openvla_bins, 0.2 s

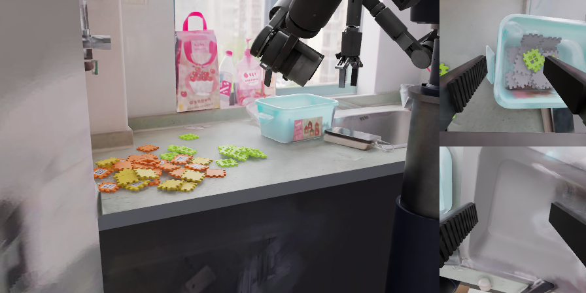R 460 -215 1657, -2 97 25, 70 -17 69, 75. L 177 -205 1441, -8 76 65, 83 -31 47, 66. Camera 409, 0 -96 -29

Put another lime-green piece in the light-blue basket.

128 128 128 128 128 128 255 128 127 128 128 128 128 231
